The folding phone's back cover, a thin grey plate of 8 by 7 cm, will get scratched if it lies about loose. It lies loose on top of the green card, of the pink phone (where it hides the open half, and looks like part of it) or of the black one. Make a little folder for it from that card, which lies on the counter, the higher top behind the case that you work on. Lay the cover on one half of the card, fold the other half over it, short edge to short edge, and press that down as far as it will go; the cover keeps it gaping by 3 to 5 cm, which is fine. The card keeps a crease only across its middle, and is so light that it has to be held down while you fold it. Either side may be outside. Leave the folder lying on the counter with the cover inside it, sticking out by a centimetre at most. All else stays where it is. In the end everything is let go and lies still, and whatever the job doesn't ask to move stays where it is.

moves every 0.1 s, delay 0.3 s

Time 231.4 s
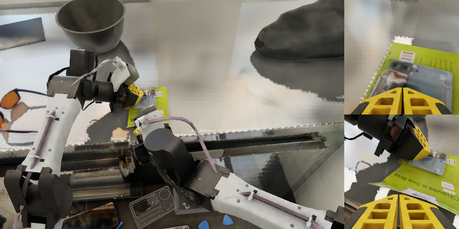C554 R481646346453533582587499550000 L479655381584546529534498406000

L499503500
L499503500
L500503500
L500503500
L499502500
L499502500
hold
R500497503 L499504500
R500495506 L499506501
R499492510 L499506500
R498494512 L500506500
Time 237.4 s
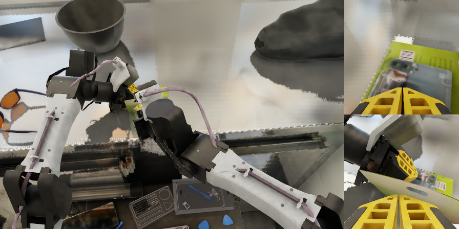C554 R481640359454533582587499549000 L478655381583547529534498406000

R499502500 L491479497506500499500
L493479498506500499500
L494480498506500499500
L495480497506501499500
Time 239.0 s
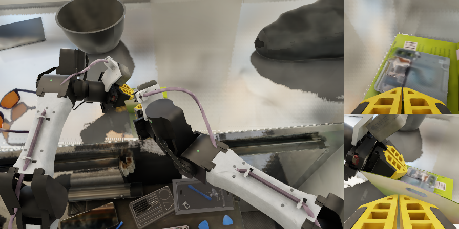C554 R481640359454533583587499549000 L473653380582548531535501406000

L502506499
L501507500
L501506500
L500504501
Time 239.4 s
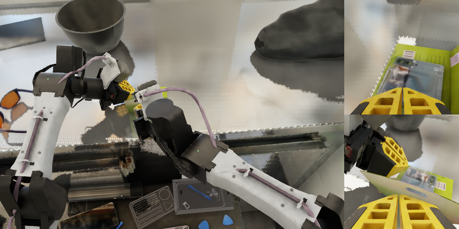C554 R481640359454533583587499549000 L473649380583546532534503406000

L500504501
L500502501
L500503501
L500502501
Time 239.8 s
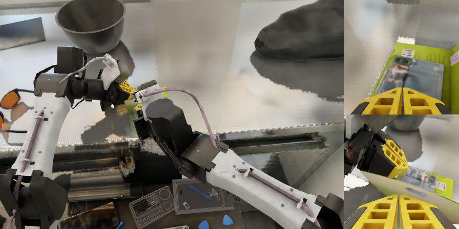C554 R481640359454533583587499549000 L473650380583545531534502406000

L500502501
L500502501
L500502501
L500502501
L500502501
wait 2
L499502505499499499500
L499503508499498499500
L500503508
L500508510498498498500
L500511512498498498500
L500512511497498498500
L500514509496498498500
L500514508497499499500
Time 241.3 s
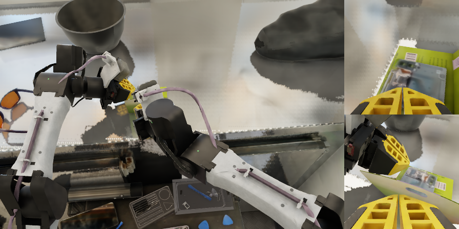C554 R481640359454533583587499549000 L473648381583544533535504406000

L500512505497499499500
L500512504497500499500
L500512503496500499500
L501512503496500500500
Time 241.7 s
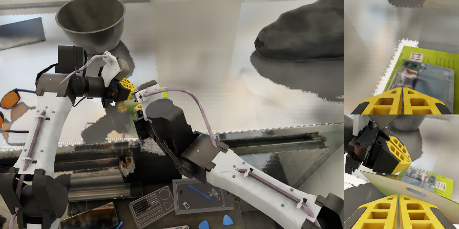C554 R481640359454533583587499549000 L473649383584543534536503407000

L501512503496500500500
L501510503
L500507502
L500503501
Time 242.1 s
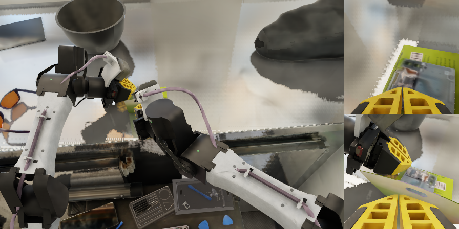C554 R481640359454533583587499549000 L473650383584543533536502407000

hold
hold
L500503501
L500506501
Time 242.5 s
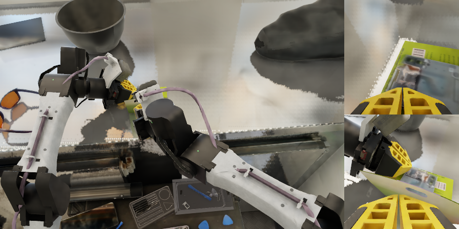C554 R481640359454533582587499549000 L473652384584544532536500407000

L500510502498499500500
L500514502497499500500
L499514502496500500500
L499512502497500500500
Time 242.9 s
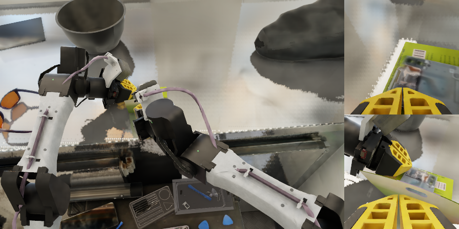C554 R481640359454533582587499549000 L473652384584544533536501407000

L500509502
L500507501
R499500505 L500507501
R498500509 L499507501
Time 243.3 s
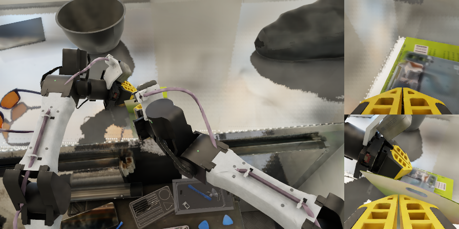C554 R481640359454533582587499549000 L474655385584544532536498407000

R497500516 L499507501
R498495521 L500507501
R499490523 L500507501
R503488526 L499507500
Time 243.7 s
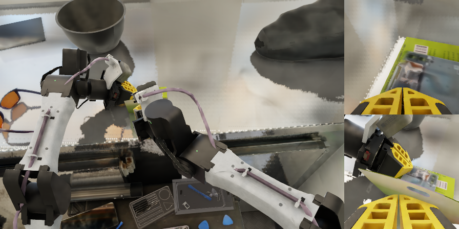C554 R480642359454534582587499549000 L474655385584544532536498407000

R504490528 L499507500
R505493527 L499507500
R505493521 L499507500498499502500
R506494518 L498506500498498502500
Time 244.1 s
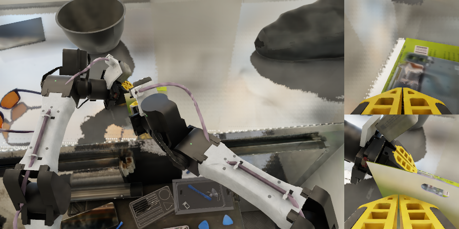C554 R477642363453534581586500550000 L474655385584544532536499407000

R506494518 L498506501498498502500
R506495518 L498506501498498502500
R507495517 L498505501
R507495517 L498505501
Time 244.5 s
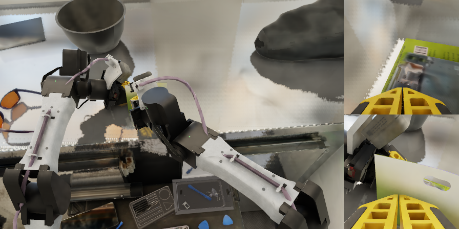C554 R477643369452534581586501550000 L474655385585543531535498406000

R507495518 L498505501
R507496518 L498505501
R508495515 L498504501
R508494513 L498504501
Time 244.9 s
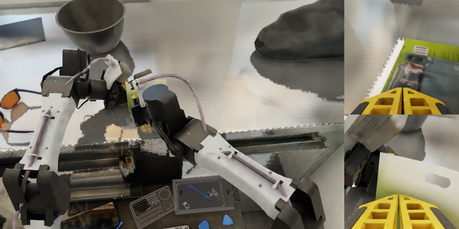C554 R477644371452534581586501551000 L474655385585543531535499406000

R508492511 L498504501
R508492511 L498504501
R508492511 L499504501
R508492511 L499504501
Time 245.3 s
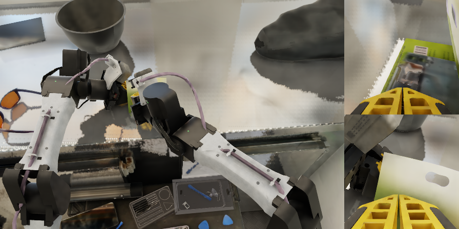C554 R477645373452534581586501551000 L474655385585543531535499406000

R507494509 L498504501
R504497505 L498504501
R501500502 L498504501
L499504501
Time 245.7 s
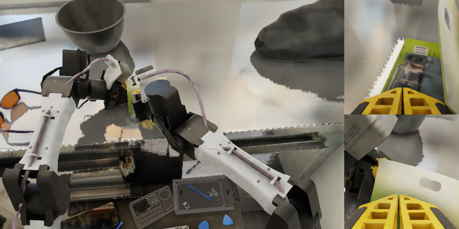C554 R478643375453533581587501550000 L474655385585543531535499406000

L499504501
L498504501
L498504501
L498504501
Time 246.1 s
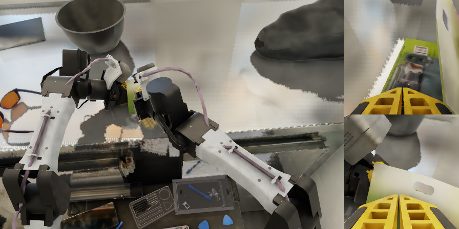C554 R479643376453533582587500550000 L474655385585543531535499406000

L498501500
L498497500500499501500
L499493499501499501500
L499489498503499501500
L494486499503498501500
L489483499504497501500
R501504503 L479477500505496500500
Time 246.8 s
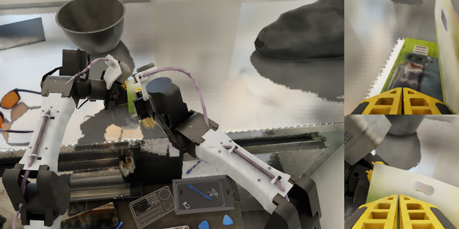C554 R479643376453533582587500550000 L474655385585543531536498407000

R501507506 L468472502506494500500
R502511510 L459464502508492500500
R502512512 L458456501511492499500
R501508508 L471453499513495498500
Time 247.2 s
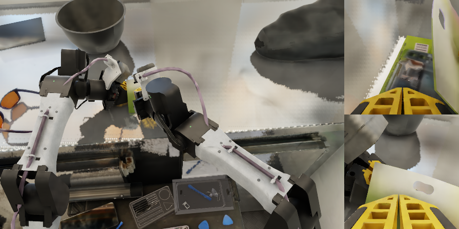C554 R479643376453533582587500549000 L471655384583545533538498408000

R500508505 L481446494514498498500
R498508503 L488441491515500497500
R498510503499497500500 L491437489516501497500
R498512502499497499500 L492435488516502497500
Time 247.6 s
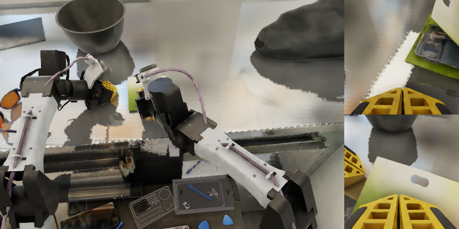C554 R480647380455534583588499548000 L458657387577549542549498413000

R498514502498497499500 L494437489516502496500
R498515501498497499500 L497439489515503496500
R498517502498497499500 L498439489516503496500
R498517501498497499500 L500439489516504497500
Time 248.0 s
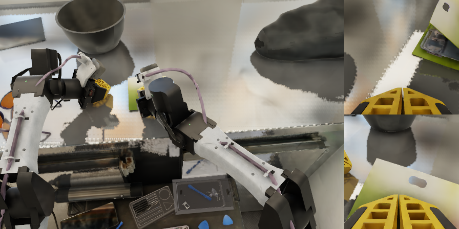C554 R480648381455533583588499547000 L453654387574549545552499415000

R499519501497497498500 L502440489516504497500
R499521500496497498500 L504441489515505497500
R499523501496497498500 L505442489515505496500
R499522500496498498500 L505443491516505496500
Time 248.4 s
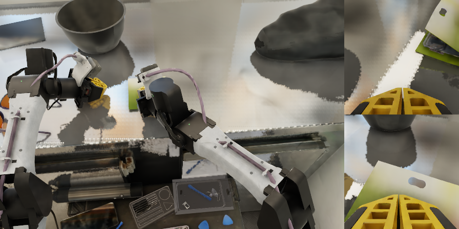C554 R480649382455533583588500548000 L451653387574549547553500416000

R499522500496498498500 L505449492515505496500
R499522500496498498500 L505453490513505496500
R499522500496498498500 L506461490510505496500
R499522500496498498500 L505475493506504497500
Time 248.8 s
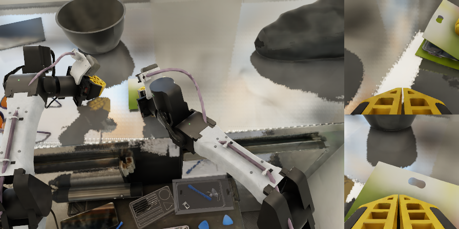C554 R480649382455533583588500548000 L450649387573548548554503416000

R499522500496498498500 L504492497502503498500
R499522499496498497500 L501505501
R500521499496499497500 L500509502
R500520499497499497500 L499509502
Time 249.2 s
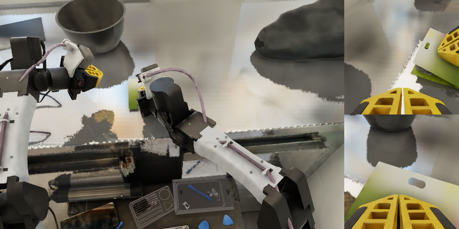C554 R480649382454533583587500548000 L452636385577539550551511414000

R500520499497499497500 L499510503
R500519499496499497500 L499509503
R500519498496499496500 L499509503
R500518498496500496500 L499508503
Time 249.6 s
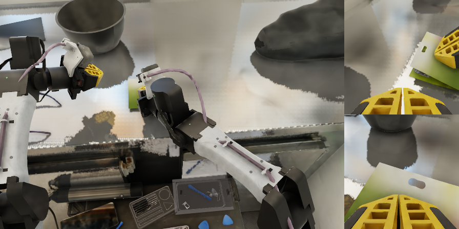C554 R480650383454532583587500549000 L452636384578539550550511414000

R500518498496500496500 L499508503
R500516499497500497500 L499507503
R500516498497500497500 L499507503
R500516499497500497500 L499506503
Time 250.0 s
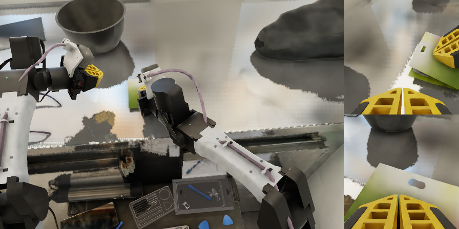C554 R480650383453531583587501549000 L452636384578539550550510414000

R500516499497500497500 L499503502
R500515499497500497500
R500516499497500497500 L500498500
R500515499497500497500 L500498500
R500516499497500497500 L500498499
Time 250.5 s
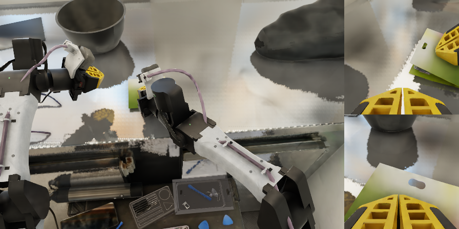C554 R480650383453531583587501549000 L452638385578540549550509414000

R500515499497500497500 L500498499
R500515499497500497500
R500516499497500497500 L500498499
R500515499497500497500 L500498499
R500515499497500497500 L500498499
R500515498497500497500
R500511499497500497500 L497497499501499500517
R500508499498500498500 L495496499501498500517
R500503499 L492494498501498500531
R500499499499500499500 L491489496501498500521
R500493499500500500500 L491485495502498500529
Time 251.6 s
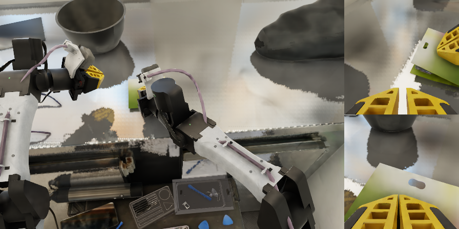C554 R480650383453531583587501549000 L452639385577540549550509414006

R500487498 L492483495503498500520
R502475497502500502500 L493482495504498500529
R503463496505500504500 L493481494504498500521
R506452493506500506514 L493481493504498500527
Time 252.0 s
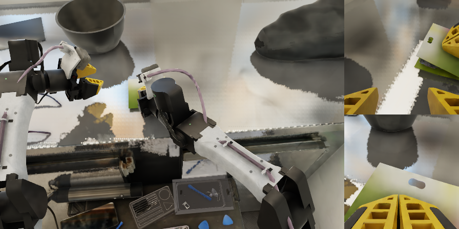C554 R480650383453532582587501549000 L448640386576540551552508415052

R509442490507500507507 L493481493503498500518
R520439480505501505521 L496484493502499500508
R531438473504502503517 L499486494
R526438477505502505510 L501485494
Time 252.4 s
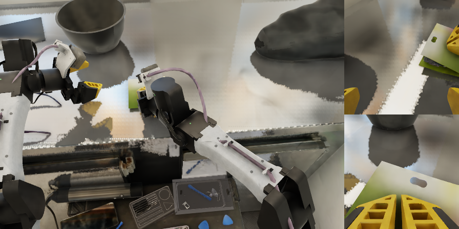C554 R480650382452534581586501551007 L445638386575540553554510416090

R523432480508502507500 L501485495
R516432486509502509526 L501485495
R512430488510502510526 L501486495
R509429491512502511511 L501490496
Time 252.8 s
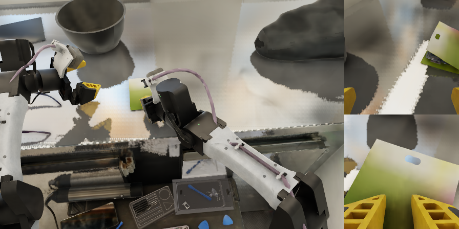C554 R486651377455543578586499551025 L444638386574540554555510417094

R509429491512502511500 L501493497
R509429491512502511500 L501496498
R508428492512502511500
R518430483509502509500
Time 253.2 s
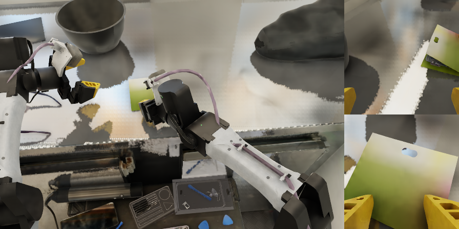C554 R487652375455545577586499551051 L444635385574539554555512417094

R527439473505502505500
R533453467501501502500
R534471467497501499524
R531484471495501497524
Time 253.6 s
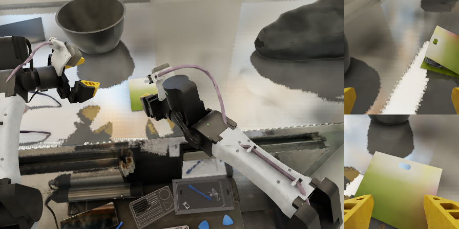C554 R490641373454539580587500550051 L444634385574539555555512417094

R527490476495501497511
R519490482
R517489484498501500515
R515491485498501500515
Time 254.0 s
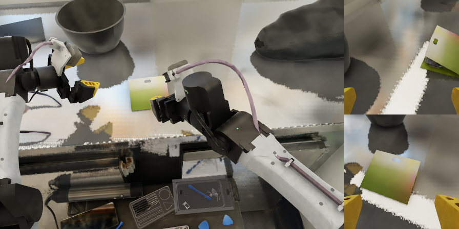C554 R499632363456542579587500549074 L444634385574539555555512417094

R515491486498501500507
R513491488
R512491490500500500500
R510493491
